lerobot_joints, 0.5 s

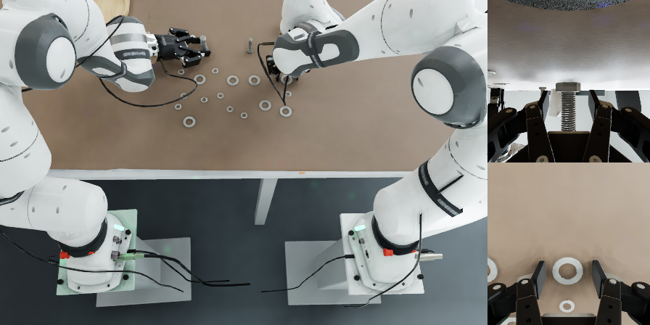R joints 10 9 19 -132 -6 141 30, 455 -145 9, 1 0 -100, 6 -100 0, 56. L joints -10 18 -10 -131 -111 134 -31, 556 111 21, 37 -83 -42, 91 41 0, 53. Camera -219 6 985, 37 -2 -93, 0 -100 2
{"right_j1.pos": 10.4, "right_j2.pos": 9.1, "right_j3.pos": 18.6, "right_j4.pos": -131.9, "right_j5.pos": -5.9, "right_j6.pos": 140.7, "right_j7.pos": 30.3, "right_grip.pos": 64, "left_j1.pos": -10.0, "left_j2.pos": 17.8, "left_j3.pos": -9.9, "left_j4.pos": -130.7, "left_j5.pos": -111.3, "left_j6.pos": 134.4, "left_j7.pos": -30.7, "left_grip.pos": 60}

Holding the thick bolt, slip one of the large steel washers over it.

{"right_j1.pos": 10.4, "right_j2.pos": 7.6, "right_j3.pos": 18.8, "right_j4.pos": -130.5, "right_j5.pos": -5.1, "right_j6.pos": 138.2, "right_j7.pos": 29.9, "right_grip.pos": 0, "left_j1.pos": -10.0, "left_j2.pos": 18.5, "left_j3.pos": -9.9, "left_j4.pos": -130.5, "left_j5.pos": -111.6, "left_j6.pos": 134.2, "left_j7.pos": -30.0, "left_grip.pos": 0}
